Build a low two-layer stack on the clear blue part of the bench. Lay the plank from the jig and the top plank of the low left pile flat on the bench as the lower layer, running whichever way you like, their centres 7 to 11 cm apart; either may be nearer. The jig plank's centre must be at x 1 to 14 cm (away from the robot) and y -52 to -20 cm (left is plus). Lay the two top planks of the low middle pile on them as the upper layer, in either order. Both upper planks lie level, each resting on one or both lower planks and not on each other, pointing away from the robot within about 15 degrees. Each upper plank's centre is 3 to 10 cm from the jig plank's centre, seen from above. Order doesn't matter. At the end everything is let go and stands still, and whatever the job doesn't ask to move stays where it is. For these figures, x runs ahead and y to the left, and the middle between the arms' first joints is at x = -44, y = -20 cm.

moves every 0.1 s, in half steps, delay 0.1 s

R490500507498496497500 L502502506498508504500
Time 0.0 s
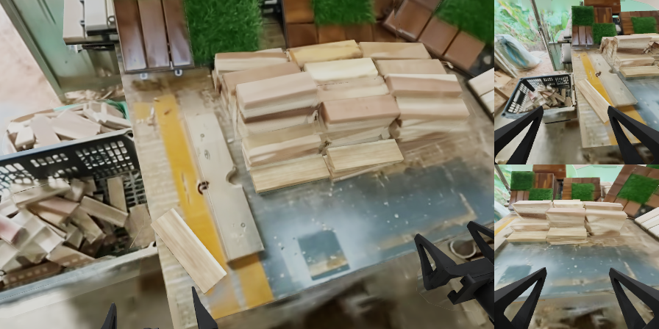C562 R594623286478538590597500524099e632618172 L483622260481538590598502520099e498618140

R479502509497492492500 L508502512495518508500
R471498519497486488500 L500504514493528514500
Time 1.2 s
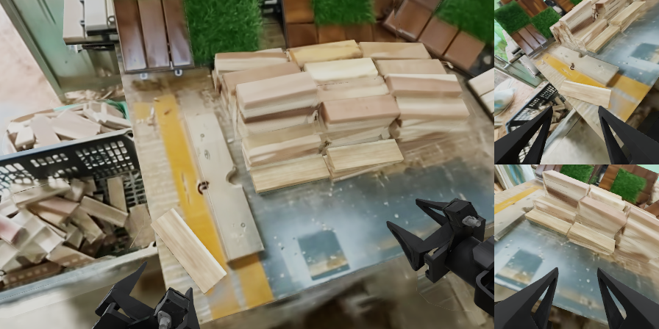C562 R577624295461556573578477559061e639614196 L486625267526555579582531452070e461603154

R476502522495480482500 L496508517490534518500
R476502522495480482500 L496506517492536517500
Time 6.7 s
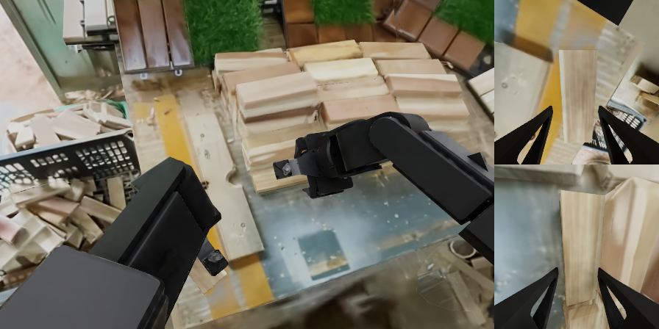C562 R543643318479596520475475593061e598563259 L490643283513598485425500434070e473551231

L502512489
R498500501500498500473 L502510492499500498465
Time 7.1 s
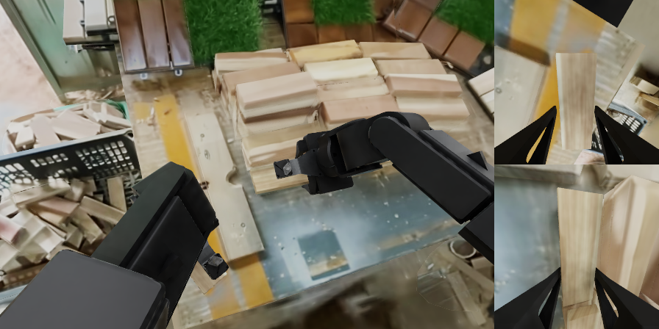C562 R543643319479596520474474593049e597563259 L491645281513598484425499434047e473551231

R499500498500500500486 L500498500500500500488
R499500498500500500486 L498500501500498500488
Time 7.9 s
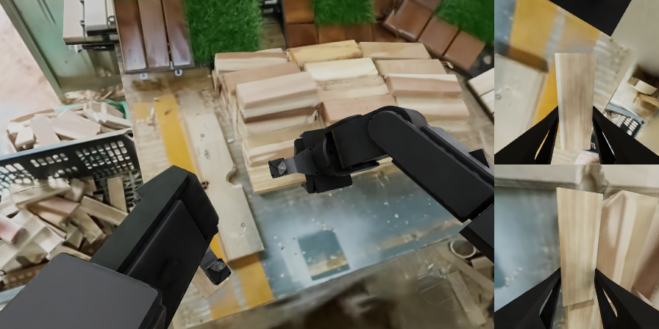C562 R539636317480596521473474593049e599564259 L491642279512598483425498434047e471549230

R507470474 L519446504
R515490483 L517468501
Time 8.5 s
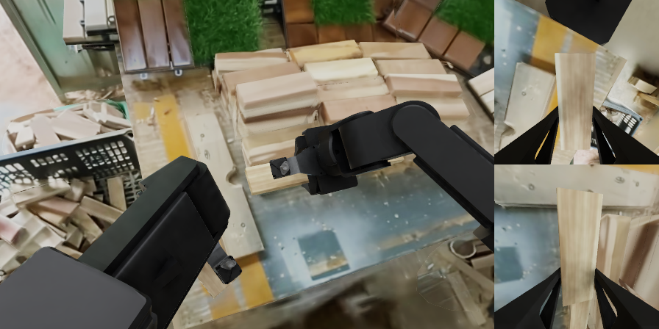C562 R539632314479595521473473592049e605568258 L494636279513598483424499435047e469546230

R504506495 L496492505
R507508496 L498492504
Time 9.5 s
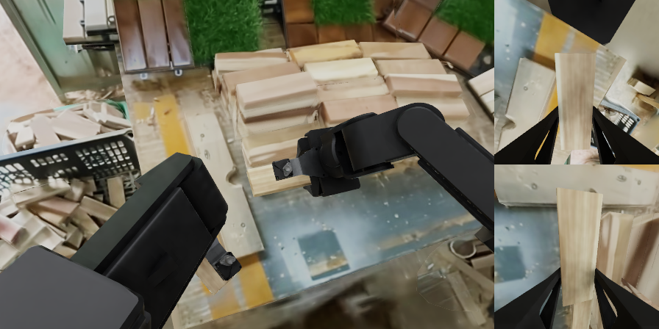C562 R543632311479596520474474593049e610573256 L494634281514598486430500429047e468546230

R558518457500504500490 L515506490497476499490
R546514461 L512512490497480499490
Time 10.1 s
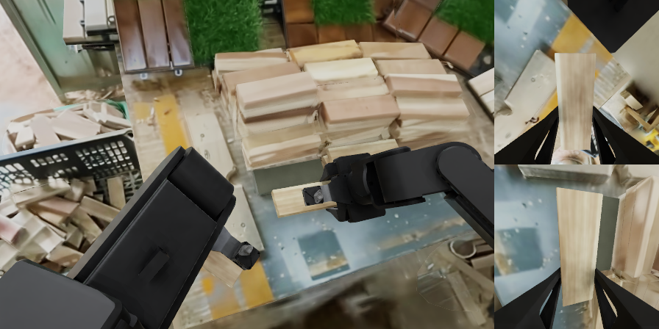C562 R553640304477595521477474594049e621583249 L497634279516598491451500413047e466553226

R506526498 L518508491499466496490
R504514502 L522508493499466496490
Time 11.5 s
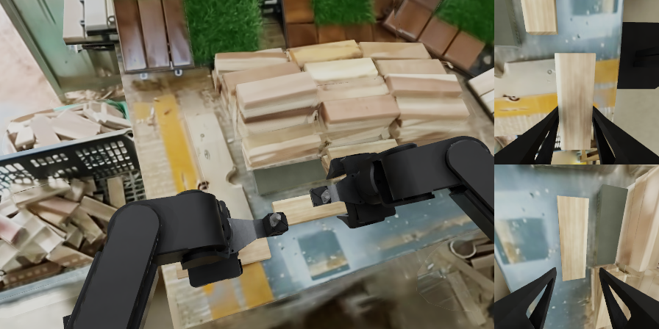C562 R555632306480596519476476594067e622580251 L505634277520598505525500403047e462579209

R548464541499502498500 L543504496e505492511
R550466544 L539506491
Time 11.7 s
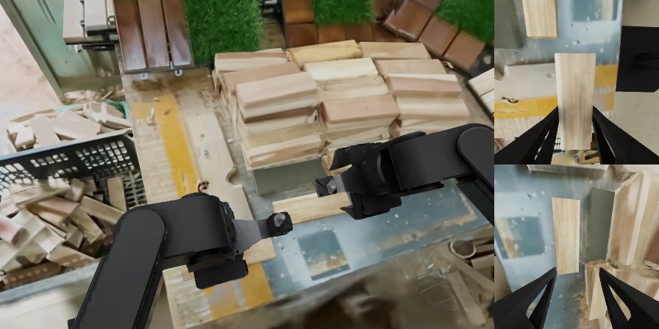C562 R558631308480596518474477594067e623578252 L508635276520598505525499403047e462579209

R548464548500508500500 L557498499
R541474538 L577498500
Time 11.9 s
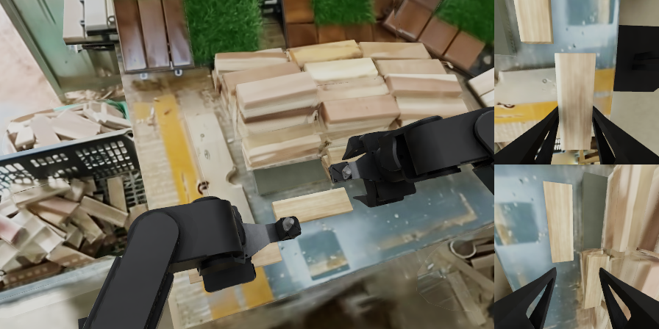C562 R563628312481596519476477594067e625575253 L509635276519598505526500404047e463579210

R544476538497504499500 L603500497499506498490
R542478535499504496500 L582500494499506498490e529496526
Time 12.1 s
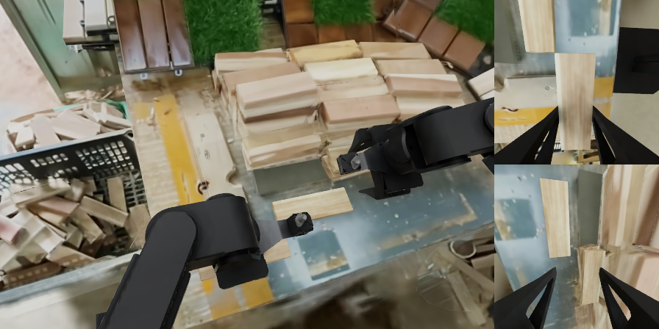C562 R565626314479596517477478595067e626572255 L517634277519598506526501404047e466579212

R544484538499506496500e511452521 L574508493499506498490e524492525
R543492534e510448522 L564508499501504504490
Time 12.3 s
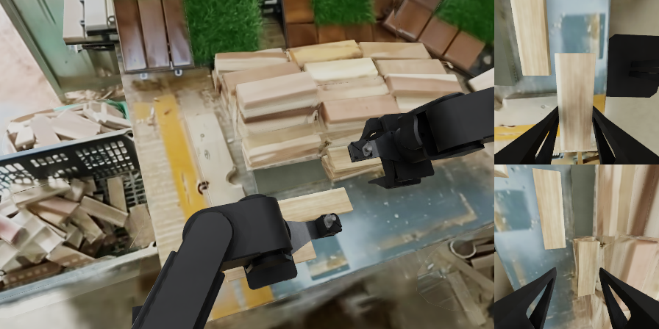C562 R568625317479596516478479595067e627567257 L525636276519598504526499403047e469579215

R559492543497504492500 L581500507
R550490537500504493500 L578500502501506497490
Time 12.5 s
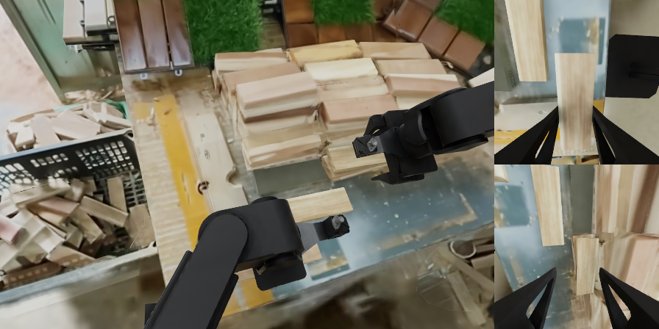C562 R572625320480597516478480595067e627564259 L530635277520598505527499404047e472579216

R532496524499504496500 L566510502500506500490e537492528
R521504515 L550516508e533488529
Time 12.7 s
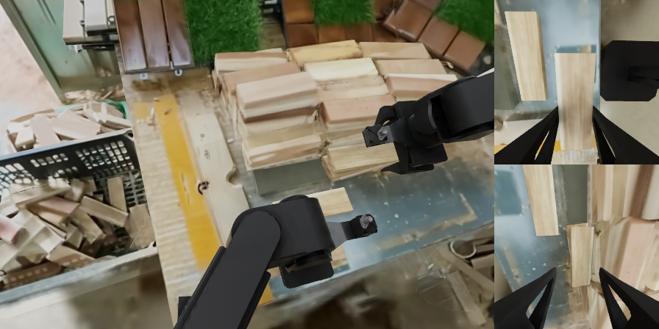C562 R574625322480597515478481596067e627561260 L537635277520598505525500403047e476579219

R524506515 L544516509
R518498517 L550512508
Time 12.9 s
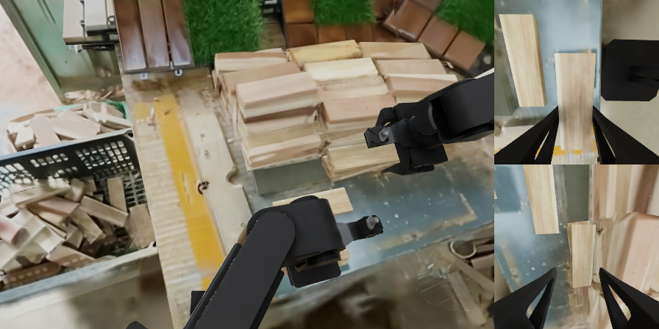C562 R576626323481597514478482596067e627560260 L542636278521598505524499403047e479579221

R515494516502504496500 L541512504
R513494513 L524512504
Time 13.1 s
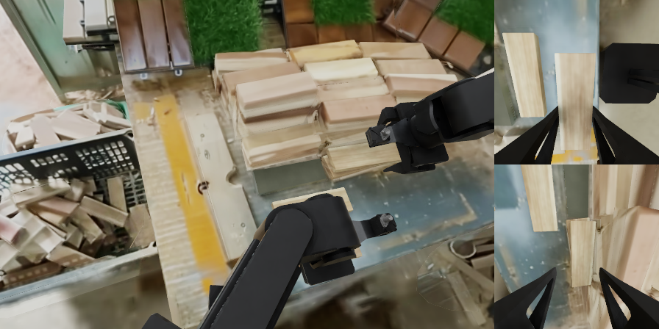C562 R577626323481597515479481596067e627560260 L544636278521598504524499403047e481579222

R507492510 L519510504e517488515
R504490509e497480507 L519510504e515486516
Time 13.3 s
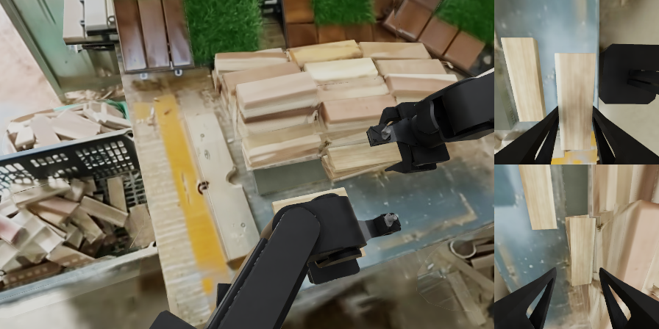C562 R577627323482597514480482596067e627559260 L545637279521598505525500403047e482578223

R504490509e498480508 L519508504
R507488507 L525508503
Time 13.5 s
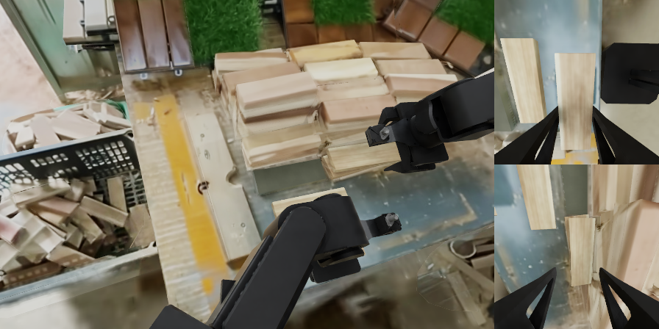C562 R577627324482597515479482596067e626558261 L546637280520598505524500403047e483577224

R511490510 L527508501
R507492507 L523508502
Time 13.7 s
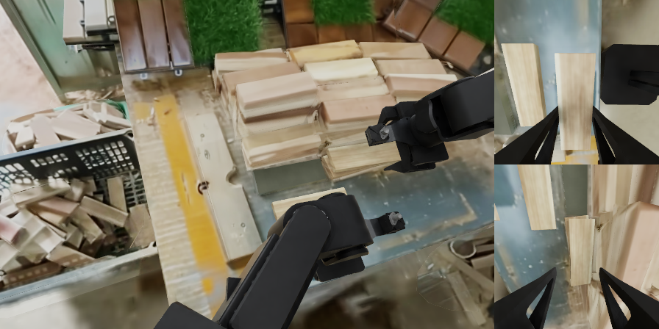C562 R577626324483597515479481596067e627558261 L548638280520598505524500403047e484577225

R503494505 L516506502
R501496502 L510506501
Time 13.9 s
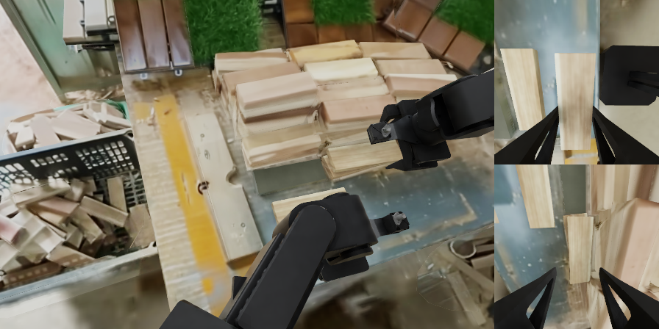C562 R578626325483597516480481596067e627557261 L549638280520598504524499403047e485577225

L508504502
L508504502
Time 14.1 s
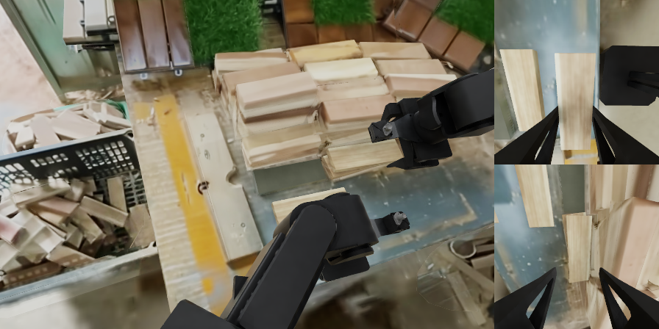C562 R578626325483597516480481596067e627557261 L549638280520598504524499403047e485577225

L508504502
L510504501
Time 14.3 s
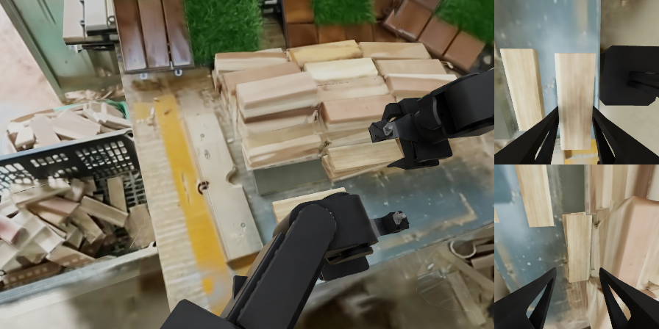C562 R578626325483597516480481596067e627557261 L549638280520598504524499403047e486577225

L507502500
hold
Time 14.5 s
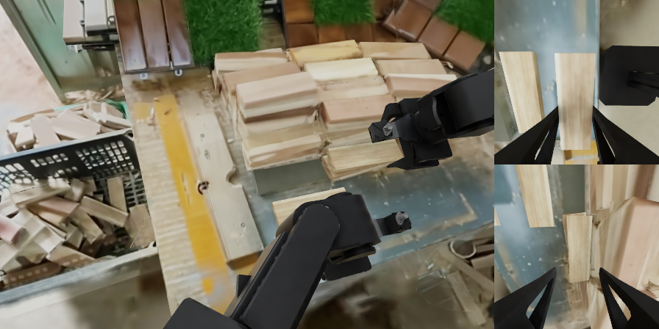C562 R578626325483597516480481596067e627557261 L550638280520598504524499403047e486577225

hold
hold
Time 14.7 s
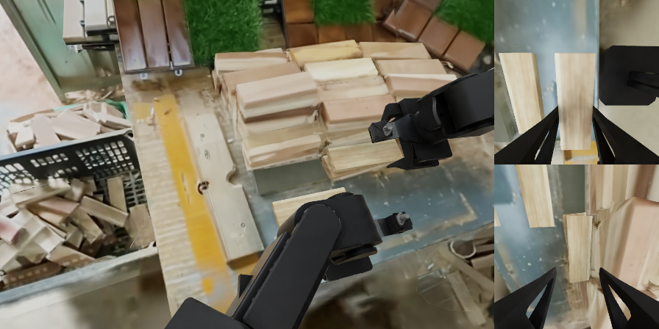C562 R577626325481597516480481596067e627557261 L550639280520598505524500403047e486577225

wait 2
R491522501 L500514500
R483542499 L500528500
R487556502 L499534496
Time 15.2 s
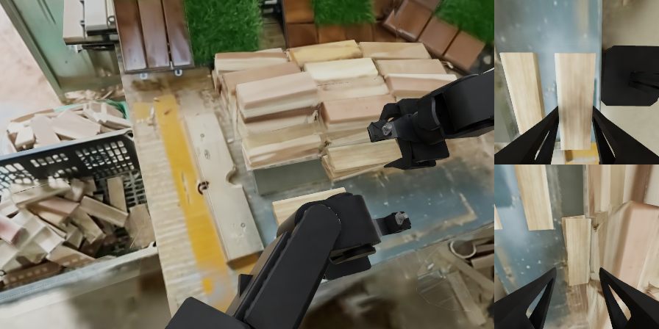C562 R579628326482597517481480596067e626557261 L550640281520598506524501403047e487577226

R474558500499496498500 L500532493
R473548499 L500524493
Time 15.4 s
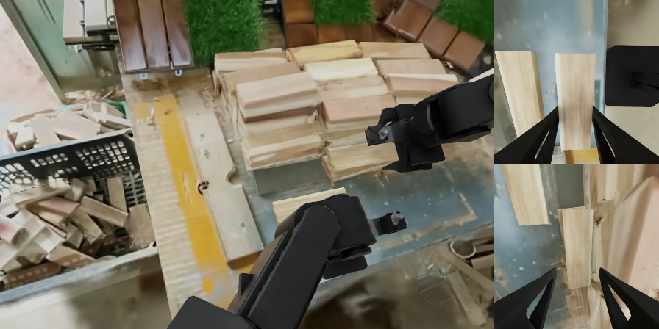C562 R577634326481597516481480596067e622557262 L550642282520598506524501403047e488577226

R488532503 L502520492
R496518505 L501514490
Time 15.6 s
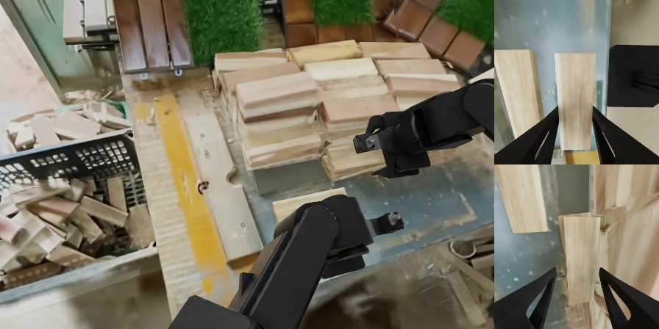C562 R576637326481597516480480596067e618557262 L550643282519598506524501403047e488577226

R496512501 L502510489
R489506498 L502510489
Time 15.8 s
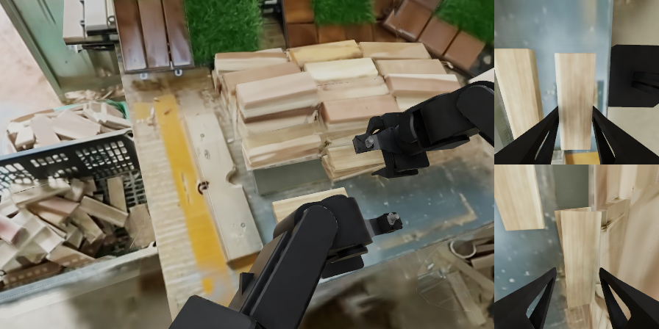C562 R577638327482597516481480596067e617557262 L550643282519598506525501403047e488577226

R486504497 L502510489
R484504498 L502510489
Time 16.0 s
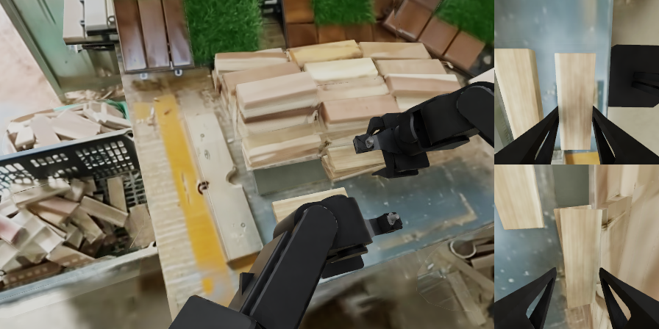C562 R577638327482597516481480596067e617557262 L550644281519598506524501403047e488577226

R486504497 L502506492
R486502497 L501502497500500500527
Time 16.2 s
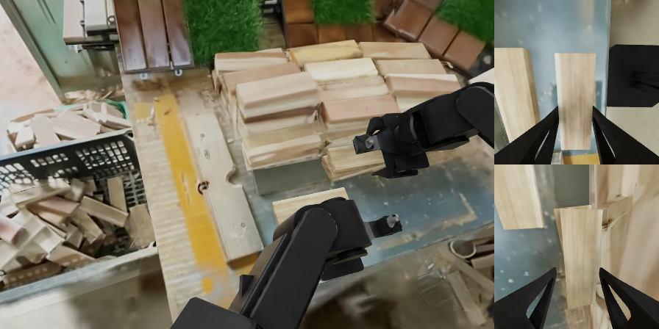C562 R577639327482597516480481596067e617557263 L550645281520598505524500403047e488578226

R486500497 L502500499500500500527
R493500500500498500467 L501500497500500500520
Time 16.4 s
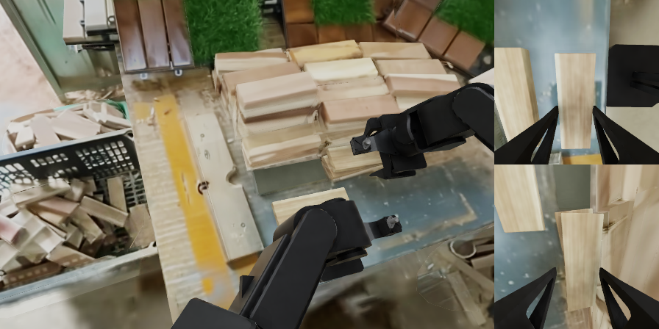C562 R576639326482597516480481596067e616557263 L550645281520598505524500403069e488578226

R496500501500500500467
R498500501499500498480
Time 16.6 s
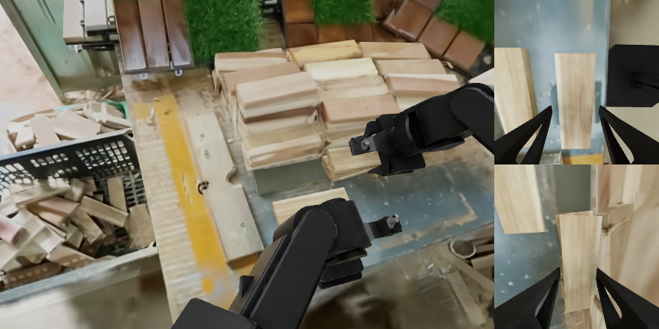C562 R576639326483597516479480596048e615557263 L550645280520598505524500403071e488578225

R499500498498500501487
R503500501499500498487
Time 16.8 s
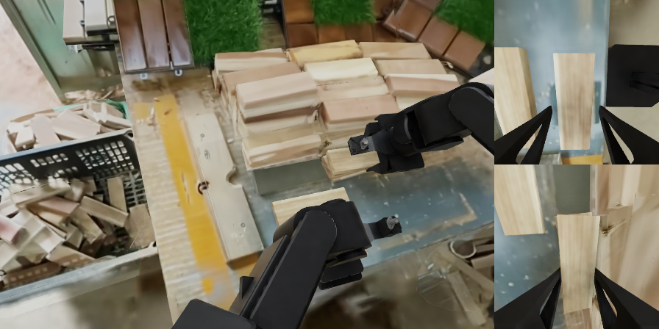C562 R575639326483597516480481596048e615556263 L550645280520598505524500403071e488578225

R500500500500500500487
R502492499 L498488501
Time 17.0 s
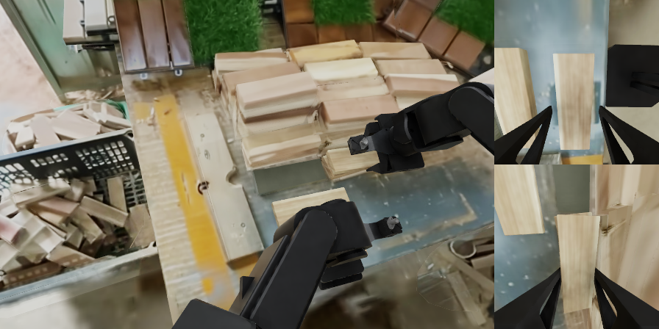C562 R576639327484597516479481596048e615556263 L550645280520598505524500403071e488578225

R499482496 L498476501
R497474488 L496458501
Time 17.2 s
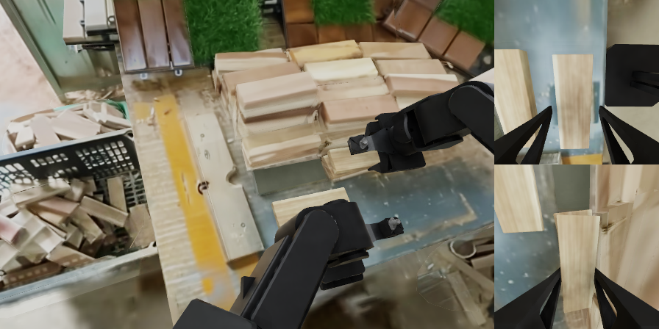C562 R575638326485598516479481596048e615556263 L551644279519598504523500403071e488578225

R499472484 L486442504
R510482486 L478452507
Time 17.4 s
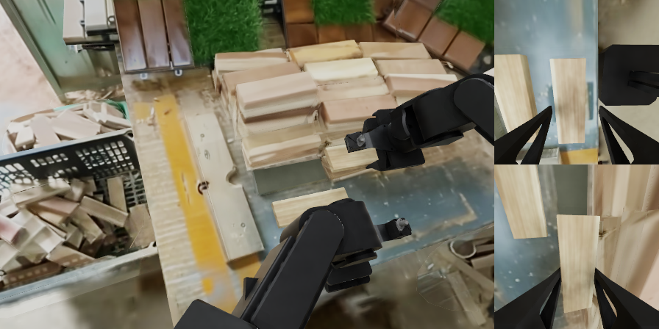C562 R574632326484597518479479595048e619557262 L550639278520598503523499403071e486578225

R511502481 L480464510
R503508479 L487472509
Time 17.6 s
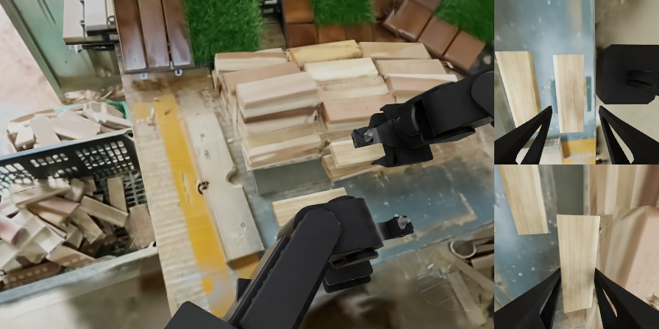C562 R574631325484597517479479596048e621558262 L550637278520598504523499403071e485577224

R501504483 L488476508
R506502487 L485476510e480472510
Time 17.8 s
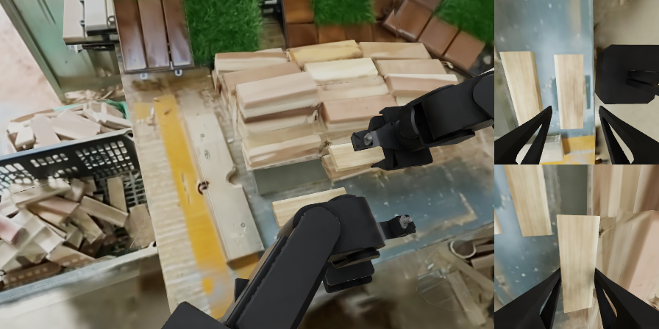C562 R573630324484597517478479595048e622559261 L550635278521598503523498403071e484577225

R510502486 L483474511e479466511
R510508486 L479480511
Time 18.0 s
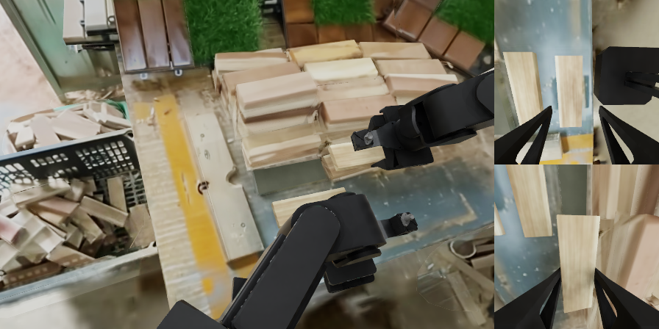C562 R573630324484597517478479595048e623559261 L548633279520598504524499403071e483575225

R510510489 L489490505
R511512491 L494498502
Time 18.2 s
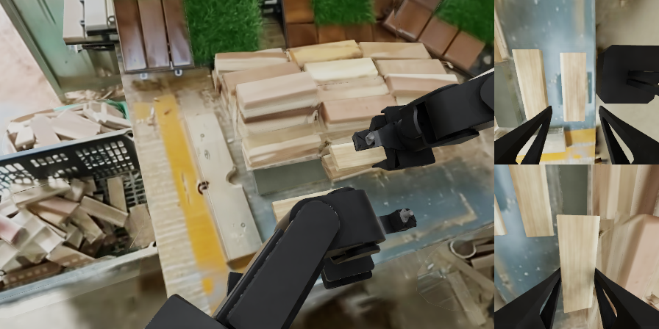C562 R573630324484597517478479595048e623559261 L548632279520598505524500403071e482574226

R511510491 L492498503
R511510491 L492498503
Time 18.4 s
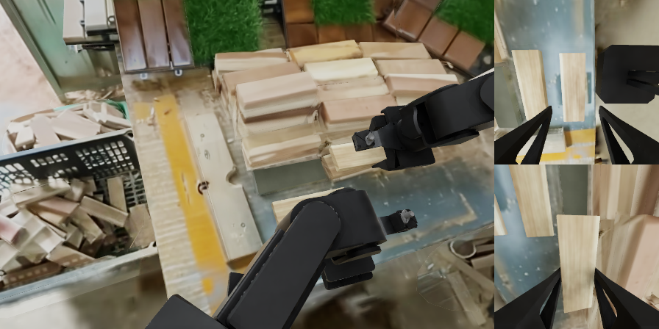C562 R573630324483597517478479595048e624559261 L548632279520598505523500403071e482574226

R511512491 L492498503
R510512493 L492496503
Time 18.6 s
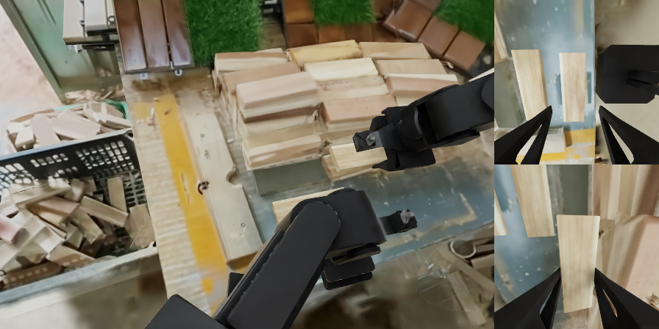C562 R574630323483597517478480596048e624560261 L548633279520598504524500403071e482574226

R505504497 L493496504
L498496504
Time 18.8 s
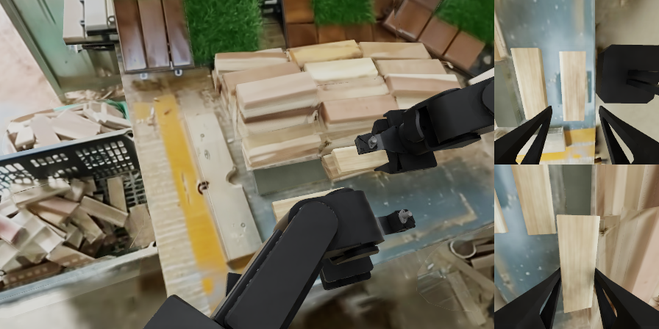C562 R575631323483597516479480596048e625560260 L547632279520598505524500403071e481573226

hold
hold
